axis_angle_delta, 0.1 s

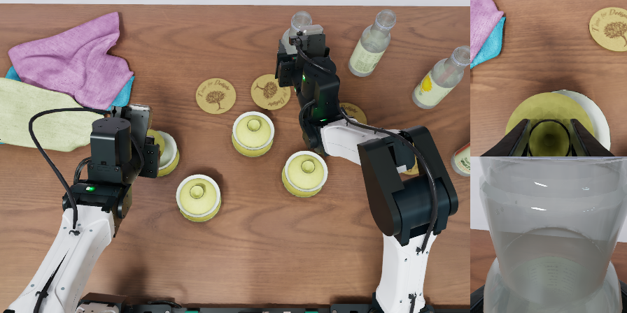R 561 -97 129, 96 15 -23, 15 -99 -1, 61. L 342 213 122, 71 -10 -70, -15 -99 -1, 27. Camera 23 45 913, 34 -2 -94, 0 -100 2

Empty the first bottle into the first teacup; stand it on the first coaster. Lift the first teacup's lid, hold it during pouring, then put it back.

right position: -2.2 2.9 2.7; rotation: 0.64 -0.23 0.73 4.7; gripper: 4.9
left position: 0.6 0.1 2.3; rotation: -0.27 -0.70 -0.67 3.8; gripper: 1.5
